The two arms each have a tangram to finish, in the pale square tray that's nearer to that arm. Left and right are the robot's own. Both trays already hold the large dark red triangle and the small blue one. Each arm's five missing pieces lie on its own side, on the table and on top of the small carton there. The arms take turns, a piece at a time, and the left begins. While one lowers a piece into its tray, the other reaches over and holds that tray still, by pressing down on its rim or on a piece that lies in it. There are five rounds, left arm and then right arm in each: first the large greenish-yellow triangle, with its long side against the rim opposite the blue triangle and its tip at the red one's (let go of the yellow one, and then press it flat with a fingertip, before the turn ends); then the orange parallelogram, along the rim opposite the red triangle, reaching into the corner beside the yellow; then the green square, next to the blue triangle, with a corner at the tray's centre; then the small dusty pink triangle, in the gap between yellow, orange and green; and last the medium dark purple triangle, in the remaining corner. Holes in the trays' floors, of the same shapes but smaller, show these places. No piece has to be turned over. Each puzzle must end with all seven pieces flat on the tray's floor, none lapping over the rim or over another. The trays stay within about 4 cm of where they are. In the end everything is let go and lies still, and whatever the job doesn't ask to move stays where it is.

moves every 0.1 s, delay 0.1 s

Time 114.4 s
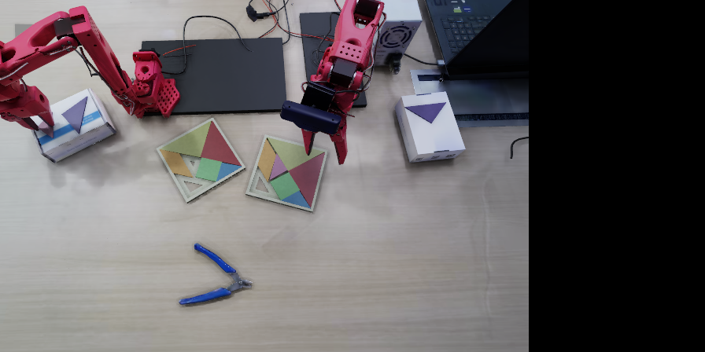C570 R394644329496600500597504523026 L524639312487592463408503540052

R501500500500500499506
hold
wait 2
R502492496500497500500
R505485492500494500500
R507483483499489502500
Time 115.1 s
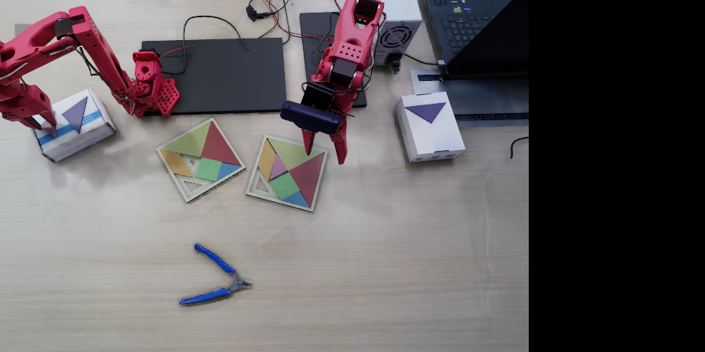C570 R396643329500600501597499525026 L524639312487592463408503540052

R511485477499485503500
R512489477498485503500
R512492481498486503500
R507495489499473502500
R501496496499460502500
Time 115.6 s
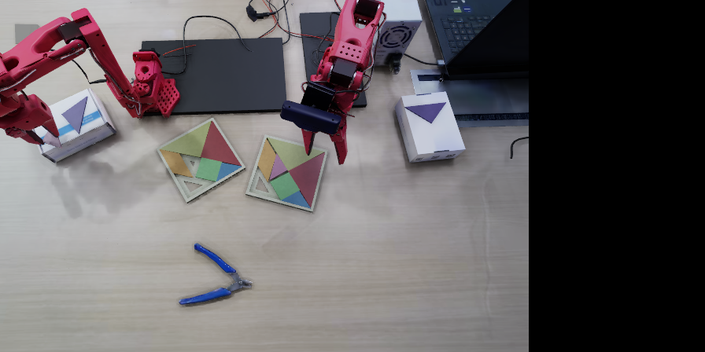C570 R402639319500600501586500551026 L524639312487592463408503540052

R499497499499457502500
R499498499499457501500
R498497500499457501500
R498497500499457502500
R498497499499457502500
